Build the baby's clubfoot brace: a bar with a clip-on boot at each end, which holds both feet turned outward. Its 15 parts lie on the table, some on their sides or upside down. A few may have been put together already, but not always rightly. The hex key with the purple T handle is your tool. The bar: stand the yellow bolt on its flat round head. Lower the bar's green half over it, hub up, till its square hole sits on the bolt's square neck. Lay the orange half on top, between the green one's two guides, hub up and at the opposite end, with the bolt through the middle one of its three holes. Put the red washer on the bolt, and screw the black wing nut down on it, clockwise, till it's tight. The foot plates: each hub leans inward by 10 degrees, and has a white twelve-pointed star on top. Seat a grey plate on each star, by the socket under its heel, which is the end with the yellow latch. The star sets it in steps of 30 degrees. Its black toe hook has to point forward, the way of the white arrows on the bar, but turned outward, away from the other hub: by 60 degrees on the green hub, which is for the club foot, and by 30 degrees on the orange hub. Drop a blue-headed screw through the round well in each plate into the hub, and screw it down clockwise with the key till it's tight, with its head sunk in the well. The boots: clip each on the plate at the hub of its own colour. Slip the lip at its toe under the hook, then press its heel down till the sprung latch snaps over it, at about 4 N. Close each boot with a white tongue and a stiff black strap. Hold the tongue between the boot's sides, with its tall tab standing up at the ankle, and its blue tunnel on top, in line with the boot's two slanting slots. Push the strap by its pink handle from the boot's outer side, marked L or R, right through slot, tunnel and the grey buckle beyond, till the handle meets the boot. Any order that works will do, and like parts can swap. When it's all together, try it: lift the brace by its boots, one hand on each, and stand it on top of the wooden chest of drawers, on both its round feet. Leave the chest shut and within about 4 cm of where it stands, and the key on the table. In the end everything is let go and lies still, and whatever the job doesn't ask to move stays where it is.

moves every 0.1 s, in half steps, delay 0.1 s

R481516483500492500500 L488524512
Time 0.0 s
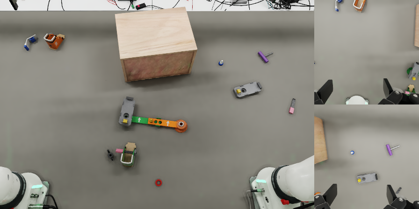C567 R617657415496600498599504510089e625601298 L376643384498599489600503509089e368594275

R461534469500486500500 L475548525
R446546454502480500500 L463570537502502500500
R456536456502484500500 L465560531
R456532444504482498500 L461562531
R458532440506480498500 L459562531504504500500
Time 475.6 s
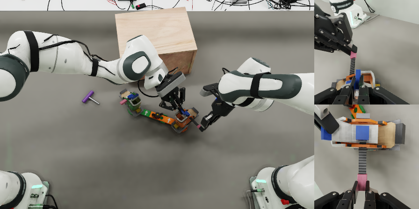C567 R550734316460583461568555548017e622594271 L529726332554563444424508435010e394636321

hold
R502500496
R502500494
R502500494
R502500494
R502500494
R502500494
R502500494
R502500496
hold
R500500498
R498500500
R498500502
R496500504
R496500506498500500490
R494500508
R492500510
R490502512
R490502514
R487502516
R485502517
R483502519
R483504521
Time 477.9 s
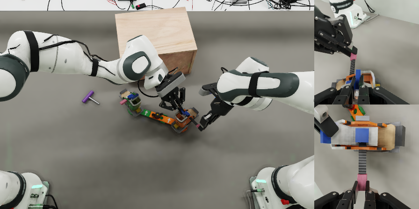C567 R549734316460583461569555547017e622594272 L529726332554563444424508435010e394636321

R483504521
R483504521
R483504521
R483504521
R485502519
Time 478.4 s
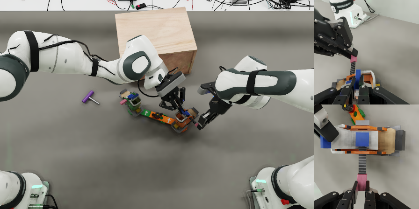C567 R548734318460583460569556547017e621594274 L529726332554563444424508435010e394636321

R487502518
R489502516
R492502514
R492502514
R494502514
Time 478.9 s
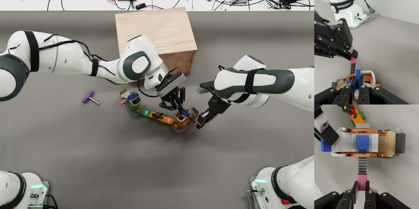C567 R547735319460583460569556547017e620595275 L529726332554563444424508435010e394636321

R496502510
R498500506
hold
hold
R504498498
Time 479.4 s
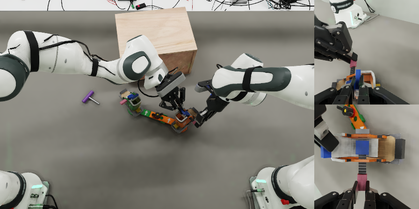C567 R546735320460583460568556547017e619595277 L529726332554563444424508435010e394636321

R504498498
R504498498
R504498498
R504498498
R504498498
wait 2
R500500502
R498500504
R496500506
R494500510
R492502512
R490502514
R487502516
R485502517
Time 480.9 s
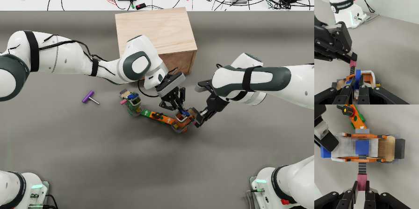C567 R546735320461583460568556547017e619595277 L529726332554563444424508435010e394636321

R485504517
R485504517
R485504517
R485504517
R485504517
